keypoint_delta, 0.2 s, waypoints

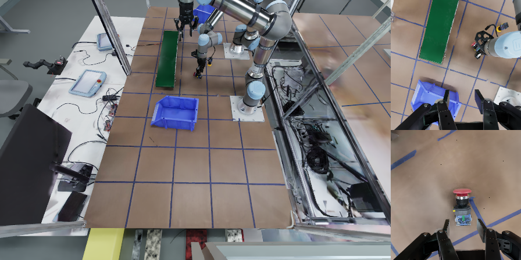R 83 964 1097, 0 100 0, 46 1 89, 53. L -32 553 957, 0 100 0, 95 0 31, 50. Camera 1019, 3 88 48, 100 -4 0

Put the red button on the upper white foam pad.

R501508500498500496502499504 L500500500504500501496500499
